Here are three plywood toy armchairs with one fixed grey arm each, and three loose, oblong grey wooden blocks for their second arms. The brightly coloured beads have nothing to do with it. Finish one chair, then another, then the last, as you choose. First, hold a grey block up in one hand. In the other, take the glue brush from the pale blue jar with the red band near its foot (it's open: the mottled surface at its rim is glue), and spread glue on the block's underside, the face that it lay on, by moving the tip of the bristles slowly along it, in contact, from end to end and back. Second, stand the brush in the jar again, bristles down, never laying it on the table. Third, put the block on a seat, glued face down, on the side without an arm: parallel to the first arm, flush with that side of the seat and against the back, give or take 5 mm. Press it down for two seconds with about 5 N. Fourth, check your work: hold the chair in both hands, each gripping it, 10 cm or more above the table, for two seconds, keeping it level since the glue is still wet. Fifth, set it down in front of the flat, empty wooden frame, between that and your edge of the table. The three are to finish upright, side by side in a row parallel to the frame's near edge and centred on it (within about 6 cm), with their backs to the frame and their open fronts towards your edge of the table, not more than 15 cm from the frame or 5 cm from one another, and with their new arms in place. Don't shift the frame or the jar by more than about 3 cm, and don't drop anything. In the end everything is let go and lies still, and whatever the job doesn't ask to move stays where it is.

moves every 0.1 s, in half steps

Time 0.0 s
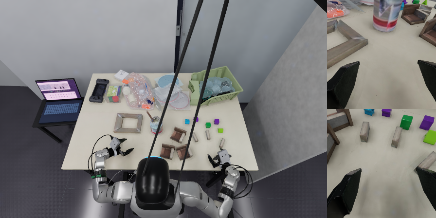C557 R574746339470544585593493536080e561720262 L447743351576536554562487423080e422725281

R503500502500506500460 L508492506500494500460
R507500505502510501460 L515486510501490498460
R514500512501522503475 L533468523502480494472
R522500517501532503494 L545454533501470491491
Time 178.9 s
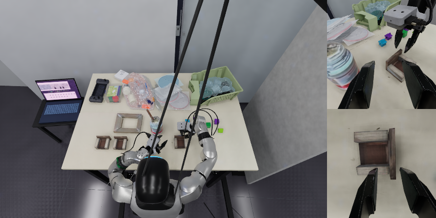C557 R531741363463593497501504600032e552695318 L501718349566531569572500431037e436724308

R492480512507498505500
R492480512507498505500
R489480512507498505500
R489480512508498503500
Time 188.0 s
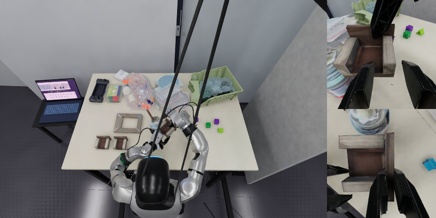C557 R511719370470591528569500573009e540681323 L505720356565532569573500431037e439722311

R495488504 L511502515
R496492502 L510500514
R496492502 L511500512
R496492502 L513500513
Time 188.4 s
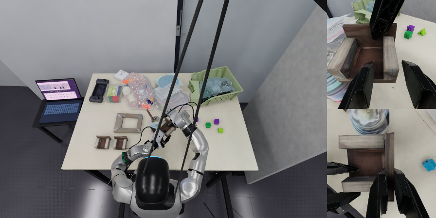C557 R511718370470591528569500573009e539681323 L506721358565532569573500432037e440722312

R496494502 L510498510
R496494502 L505496506504500501495
R498494503 L501496503504500501495
R496494502 L502494501503500499494
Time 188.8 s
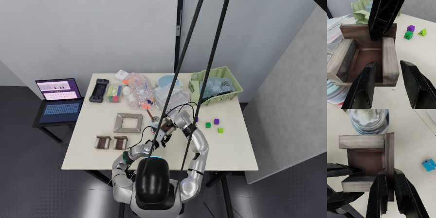C557 R511718370470591528569500573009e539681323 L507721359565532569573501432032e441722312

R496494502 L502494501503500499494
R498494503 L502494501503500499494
R496494502 L503494499501500498494
R496494502 L502494501503500499494
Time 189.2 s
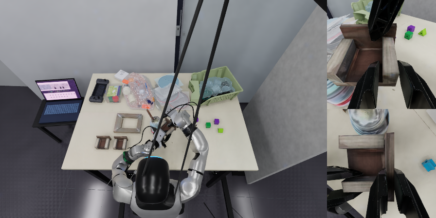C557 R511718370470591528569500573009e539681323 L507721359565532569573501431023e441722312

R496494502 L503494499501500498494
R496494502 L503494499501502498494
R496494502 L503494499503502499494
R496494502 L501494498503500499494
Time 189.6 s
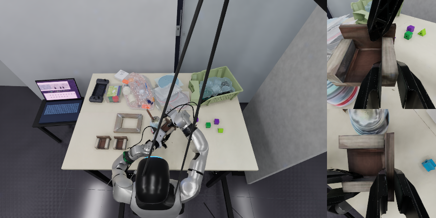C557 R511718370470591528569500573009e539681323 L508721359565532569573501431017e441722312

R496494502 L499494502503500499494
R496494502 L500494500503500499495
R497496501 L502496501503500499495
R497496501 L500496500503500499507
R497494501 L500496500
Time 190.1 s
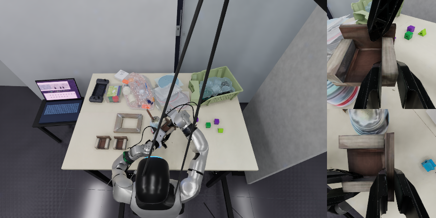C557 R511718370470591529569500573009e539681323 L507721359565532569573501431017e441722312

R497496501 L500496500
R497496501 L500496500
R499496502 L500496500
R497496501 L500496500
R499496502 L500496500
R499496502 L500496500
R499496502 L500496500
R499496502 L500496500
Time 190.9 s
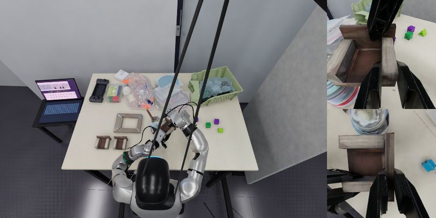C557 R511718370470591529569500573009e539681323 L507721359565531570573502431017e441722312

R499496502
R499496502
R499496502
R499498502500500500505 L500498500500500500505
R500498500
R500500500 L500500500
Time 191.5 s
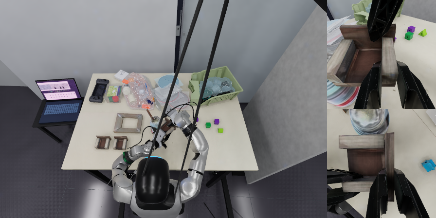C557 R510718370470591529569500573009e539681323 L507721359565531570573502432017e441722312

R500502500
hold
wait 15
R500500500500500500531
R500500500500500500531
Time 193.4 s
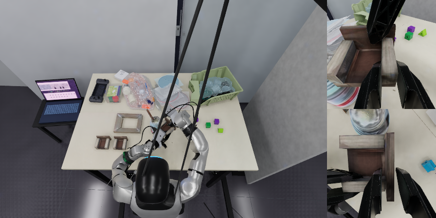C557 R510718370470591529568500573028e540681323 L507721359565531570573502431017e441722312

R499500497500500500519
hold
hold
hold
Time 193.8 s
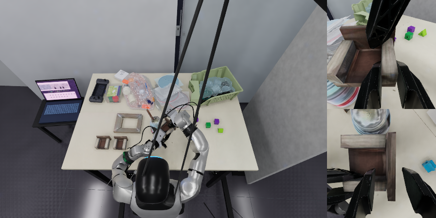C557 R510718370469591529568500573039e540681323 L507721359565531570573502431017e441722312

hold
R504490498
R508480496
R521460490 L500506486
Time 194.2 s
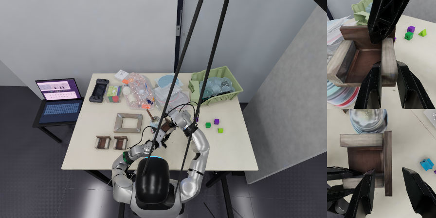C557 R511716370470591529569499572039e540680323 L507721359565531570573502431017e441722312

R530448484 L499510473500496500500
R542450485 L494518448500492500500
R548460487 L489524432499488502500
R534478492 L491516446500492500500
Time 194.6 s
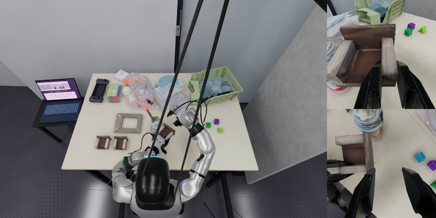C557 R519706367468590529569501573039e545673319 L506724351561531573577501436017e441727307

R528488498e507478486 L475518459500486500500
R523492501e505482489 L453526466500478500500
R517496500 L431528480500472500500
R507502500 L422520500504470501500
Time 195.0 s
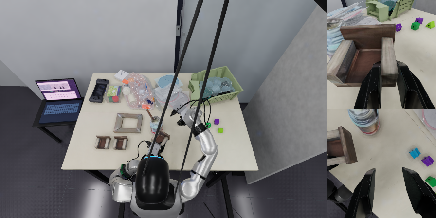C557 R523705367470591529569499573039e546670317 L497729346551532580584500446017e437731298

L434512508503474499500
L433510513503472499500
L428514514501468498500
L436516512502472501500
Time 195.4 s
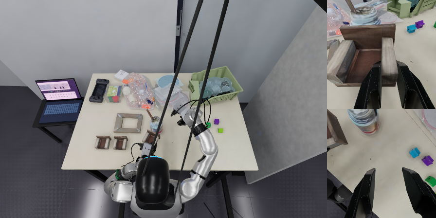C557 R523705367470591529569499573039e546670317 L485732348536532588593500462017e432731291

L439512512503472499500
L437512510503472499500
L440514510502472501500e479490474
L448512508502476501500e482490483
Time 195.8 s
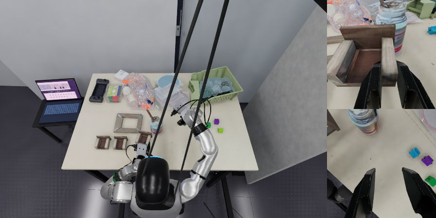C557 R523705367470591529569499573039e546670317 L476733350523531592597500476017e429730286

L459514503499480502500
L466516501497484501500
L470512501499486502500
L473510501501488503500
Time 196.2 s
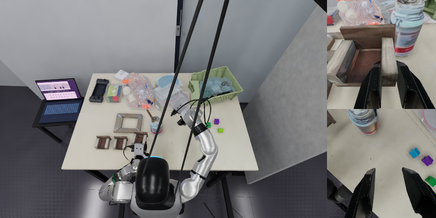C557 R523705367470591529569499573039e546670317 L470735351513531594599499487017e428730284

L478508500501490503500
Re498490496 L478508500499492502500
Re498490496 L478508500499492502500
L478510500498490503500
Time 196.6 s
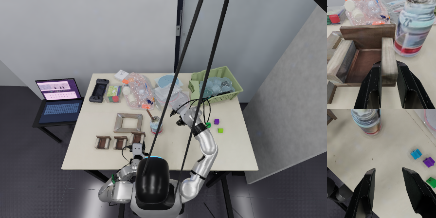C557 R522704367469591528568500574039e545669316 L466735352508530595600499492017e427729282

R506506502 L482510498498492503500
R506502502 L488508497e491492499
L493506495e490492500
L499508494
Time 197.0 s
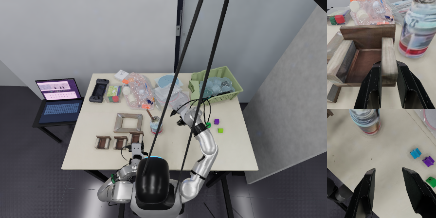C557 R522705367469591529568500573039e546669316 L465735352505530595600500495017e426729283

L500510493
L499510494
L499508494
L499508494
L500508493
L499508494
L499508494
L499508494
L499508494
L499508494
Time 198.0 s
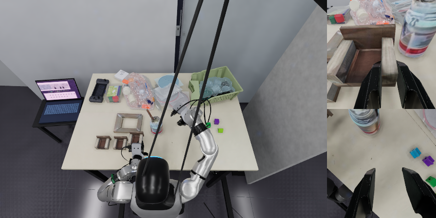C557 R523705367469591529568500573039e546669316 L464736352505530595600500495017e426729283

L501508496
L501504496
L501504496
L499504497
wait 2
L499510497
